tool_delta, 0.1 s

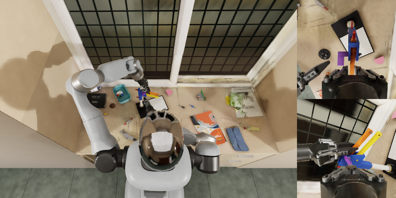R -46 1018 607, -29 38 88, 36 89 -27, 0. L -14 1036 662, 37 93 -6, 15 0 99, 18. Camera 1309, -2 86 50, 100 2 0

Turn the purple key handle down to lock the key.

R491495501499499501500 L500500500500500500501
